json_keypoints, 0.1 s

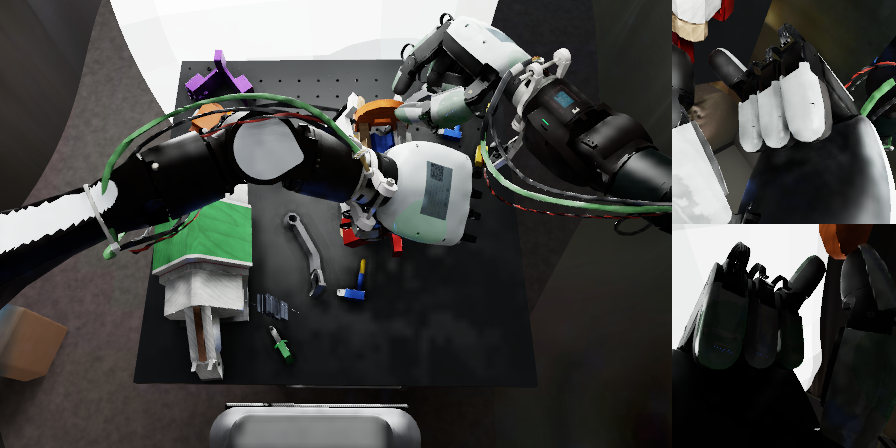R 543 -56 146, -9 97 -20, -99 -10 -6, 16, tips 41 92 67, 43 54 74, 23 76 1, 39 72 -12, 53 71 -25. L 383 -50 122, -30 7 -95, -2 -100 -6, 15, tips 33 -93 74, 36 -55 80, 15 -76 10, 30 -76 -4, 44 -76 -15. Camera 144 0 700, 39 3 -92, 2 -100 -3
{"right": {"points": [553.3, -173.3, 170.6, 560.3, -54.4, 147.3, 524.9, -58.1, 145.1], "thumb": [40.5, 91.9, 66.9], "index": [43.2, 54.2, 74.2], "middle": [23.1, 75.8, 0.5], "ring": [38.8, 72.3, -11.8], "little": [53.2, 71.1, -24.9]}, "left": {"points": [418.8, -58.4, 236.1, 382.3, -68.1, 120.8, 383.0, -32.9, 123.0], "thumb": [33.5, -93.1, 74.2], "index": [36.0, -55.4, 80.4], "middle": [14.8, -76.4, 9.9], "ring": [30.5, -76.3, -3.8], "little": [43.9, -76.4, -14.8]}}

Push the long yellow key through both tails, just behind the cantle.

{"right": {"points": [552.1, -176.2, 179.8, 562.8, -57.0, 156.7, 520.0, -61.4, 154.0], "index": [43.2, 54.7, 74.0]}, "left": {"points": [422.5, -57.7, 255.6, 385.8, -75.5, 139.8, 386.9, -23.3, 143.2], "thumb": [33.3, -96.2, 75.0], "index": [36.1, -52.6, 81.5]}}
